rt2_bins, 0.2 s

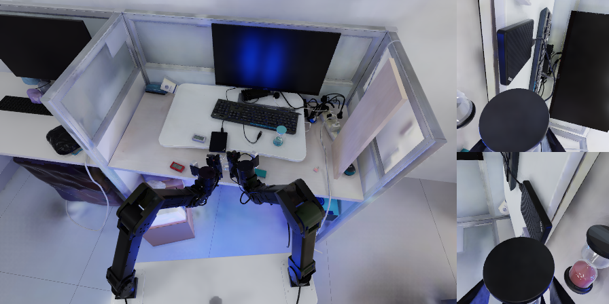R 462 -82 123, 88 36 -32, -31 -10 -95, 50. L 461 -37 116, 92 -30 -26, 30 9 95, 35. Camera -103 -49 989, 57 -3 -82, -6 -100 0

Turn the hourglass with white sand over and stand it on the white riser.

0 128 127 128 128 128 128 198 128 128 128 128 128 128 198
